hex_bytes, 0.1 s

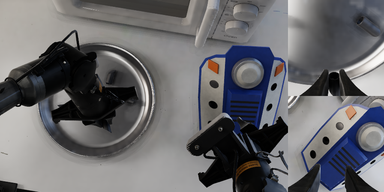R 157 720 101, -1 79 61, 75 -40 52, 30. L -81 826 141, 16 96 -22, 96 -10 26, 12. Camera 893, 0 98 22, 100 0 0

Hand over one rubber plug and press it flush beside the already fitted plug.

8177E47F47FB82F727B287D98407F07D17C57D7EDC
